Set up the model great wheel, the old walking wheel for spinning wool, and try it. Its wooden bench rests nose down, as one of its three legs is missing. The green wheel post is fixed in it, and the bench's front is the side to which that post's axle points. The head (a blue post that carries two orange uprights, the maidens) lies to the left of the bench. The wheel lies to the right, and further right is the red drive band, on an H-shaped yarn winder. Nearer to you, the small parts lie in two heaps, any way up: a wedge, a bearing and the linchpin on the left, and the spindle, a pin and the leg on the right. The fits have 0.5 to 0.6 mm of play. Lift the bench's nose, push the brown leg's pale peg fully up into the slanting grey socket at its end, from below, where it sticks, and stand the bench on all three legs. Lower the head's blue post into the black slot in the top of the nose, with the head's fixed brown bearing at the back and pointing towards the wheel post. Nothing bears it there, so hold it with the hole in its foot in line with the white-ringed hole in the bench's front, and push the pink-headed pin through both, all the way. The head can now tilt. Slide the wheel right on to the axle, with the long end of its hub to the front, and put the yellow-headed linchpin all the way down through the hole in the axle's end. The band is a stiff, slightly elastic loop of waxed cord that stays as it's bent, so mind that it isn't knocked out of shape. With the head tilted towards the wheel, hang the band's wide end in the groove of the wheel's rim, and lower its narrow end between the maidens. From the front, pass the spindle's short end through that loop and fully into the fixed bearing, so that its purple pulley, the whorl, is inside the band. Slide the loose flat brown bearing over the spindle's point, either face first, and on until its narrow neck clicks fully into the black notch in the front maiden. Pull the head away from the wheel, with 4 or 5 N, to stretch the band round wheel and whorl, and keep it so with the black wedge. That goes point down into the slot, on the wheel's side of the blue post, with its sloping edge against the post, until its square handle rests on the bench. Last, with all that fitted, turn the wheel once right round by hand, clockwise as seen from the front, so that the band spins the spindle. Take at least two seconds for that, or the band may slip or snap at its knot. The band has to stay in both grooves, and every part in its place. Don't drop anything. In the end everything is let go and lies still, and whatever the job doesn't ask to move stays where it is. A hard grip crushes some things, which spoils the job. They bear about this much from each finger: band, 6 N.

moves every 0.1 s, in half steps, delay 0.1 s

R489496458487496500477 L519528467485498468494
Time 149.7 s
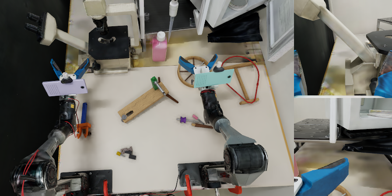C571 R554705368494505600600498506139 L412702363491504600599511508139

R477492416475492497477 L539554433470498437494
R461496388466486496467 L558572415460494412490
R448502378462482494477 L565574415455490403493
R442512377461480493466 L574566423456484400491
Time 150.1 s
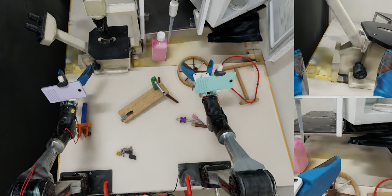C571 R550703356490518598599498510100 L418710353493523597598482511129

R441518375461480493476 L578556427456480400493
R443516374463478492465 L588538437456478400490
R442508373464478490475 L595522442457474401493
R446500369464476490481 L606508446454470401490
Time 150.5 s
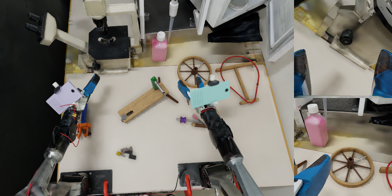C571 R540706334479540589597498523053 L430720341502550587573440533117

R452498367465476492492 L613502446451468401493
R461500362466472489500 L620494445447464402494
R466500358466470489500 L620490445443462407500
R475510356462468484500 L622488448440460412500
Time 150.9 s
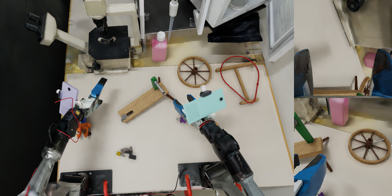C571 R533706315471555578593498536040 L445721333516565574533426559108

R481518354461468480500 L625492451436456413500
R492514401472478484500 L625502454429452418500
R504506451485492491500 L626508456425450422500
R510496490 L622522461423446429500
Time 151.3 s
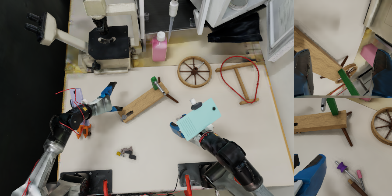C571 R528708292464573558585500553040 L465721325535577553479452585106

R504492499 L619532466420444436500
R504490502 L581522479445462457500
R504492502 L545506489471480477500
R504494502 L520492497491492489500
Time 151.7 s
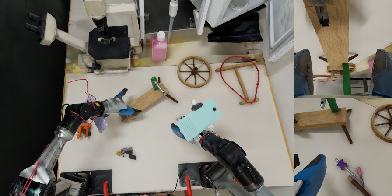C571 R528708291465574557585500553040 L480727320547582534447495585106

R503496500 L513488500498498494500
L513488500
L512488498
L510492500
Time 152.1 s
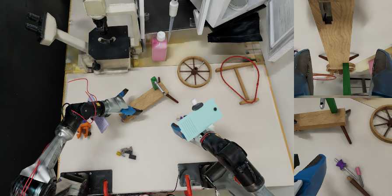C571 R529708292465574557585499553040 L481727321548581533446498584106

L506496498
L504496499
hold
hold
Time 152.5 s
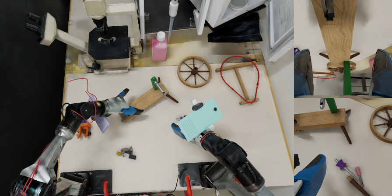C571 R529707292465574557585499553040 L482726320549581533446499584106

hold
hold
R539540494495484471500 L501526494502498499500
R578580492490468439500 L503552488505498496500
R610606487479448417492 L502566486505498496500
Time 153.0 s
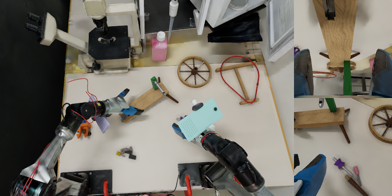C571 R532709291468576556583494556040 L482727320550580533445500584106

R623620484470438408492 L500566490506500498500
R636620496459430410495 L499556498
R637614505452428415500 L497552503
R640608511446430433500 L496550501
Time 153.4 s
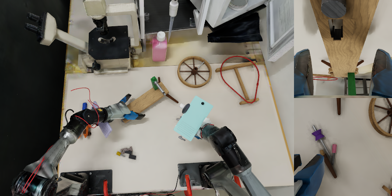C571 R550726291493593537551472581032 L483737318552578534445500584106

R641604510440436448500 L496552501
R597572502458456470500 L494538499
R548536502479476486500 L493524501
R515512503493492495500 L493512498
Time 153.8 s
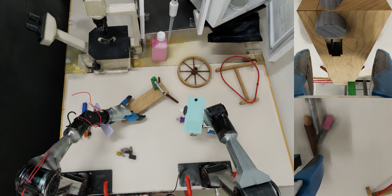C571 R569740293512599509516489598032 L484743318552578535445499584106

R507508499 L493510498
R506506501 L492510496
R506506501 L492510496
R504504499 L493508495
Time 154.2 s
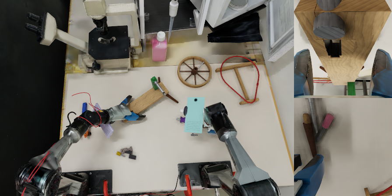C571 R570741293513599508515490598032 L483743318552578535445499584106

L496506498
hold
hold
hold
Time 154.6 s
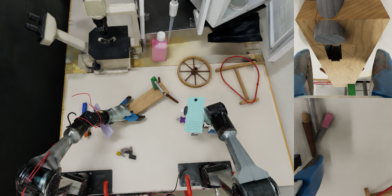C571 R570741293514599508514490598032 L483744318551578535445498584106

hold
R495514504
R492524506500498503500
R489528509
R490526503
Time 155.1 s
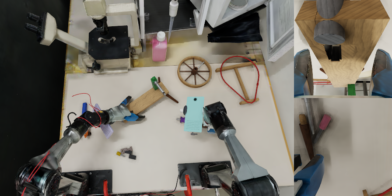C571 R570743294513599509514490599032 L483744318551578535445498584106

R492522499
R495520497
R496520495
R496522495
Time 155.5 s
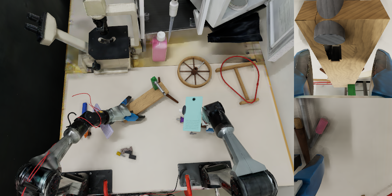C571 R569746296513599509513490599032 L483744318551578535445498584106

R498522494
R499518493
R499512493
R499506493
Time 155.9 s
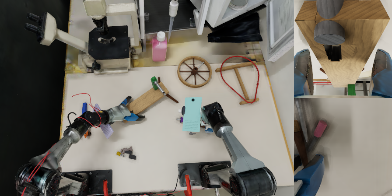C571 R569749296512599509512490599032 L483744318551578535445498584106

R499504493
R501504492
R499504493
R499504493
R499502496
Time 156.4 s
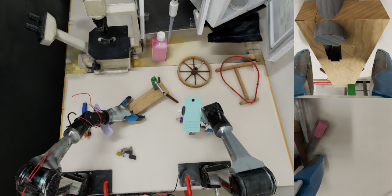C571 R569749295512599508513490599032 L483744318551578535445498584106

hold
R499500498500498500468 L500500500500500500460
R499500498500498500468 L500500500500500500460
R500500500500498500483 L500500500500500500460
